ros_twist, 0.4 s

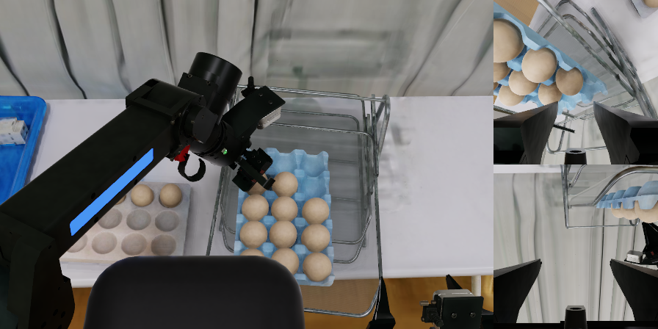R 250 -247 243, 99 2 -12, -2 100 1, 86. L 464 -38 223, 32 -43 -84, 77 63 -2, 45. Camera -7 -5 856, 59 -4 -80, -3 -100 3

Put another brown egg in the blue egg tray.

right_twist: {linear: {x: 0.000, y: 0.000, z: 0.000}, angular: {x: 0.00, y: 0.00, z: 0.00}}
right_gripper: {position: 0.086}
left_twist: {linear: {x: 0.057, y: 0.261, z: -0.098}, angular: {x: -0.16, y: -0.08, z: -0.20}}
left_gripper: {position: 0.044}
